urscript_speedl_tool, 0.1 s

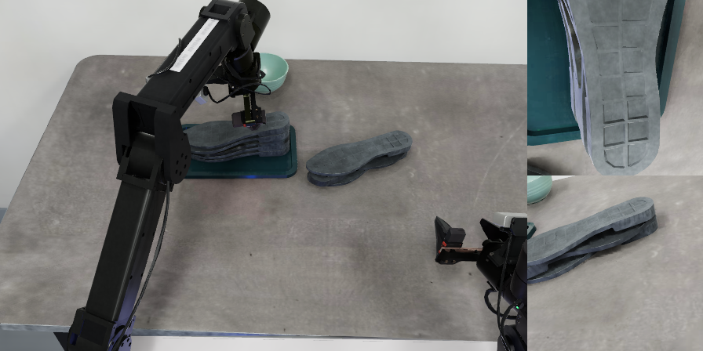R 328 705 547, -25 26 93, 94 29 17, 88. L -24 672 814, 13 94 31, -8 -30 95, 86. Camera 822, 0 73 68, 100 0 0

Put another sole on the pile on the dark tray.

speedl(in_tool([0.000, 0.000, 0.000, 0.00, 0.00, 0.00]), a=5) # right
rq_move(0) # right
speedl(in_tool([0.091, 0.016, 0.018, 0.00, 0.07, 0.66]), a=5) # left
rq_move(1) # left
